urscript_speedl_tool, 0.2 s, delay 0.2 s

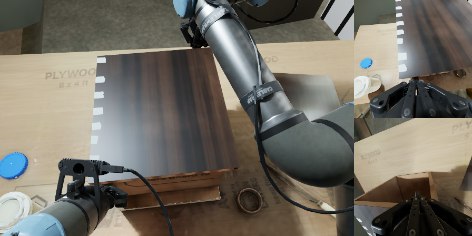R 53 578 594, -24 96 -15, 97 24 -7, 0. L -161 583 155, 3 87 50, 100 0 -7, 1. Camera 902, 0 86 51, 100 0 0

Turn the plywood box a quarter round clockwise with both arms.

speedl(in_tool([-0.001, 0.004, 0.002, 0.00, 0.00, 0.00]), a=5) # right
rq_move(255) # right
speedl(in_tool([0.001, -0.003, 0.001, 0.00, 0.00, 0.00]), a=5) # left
rq_move(254) # left
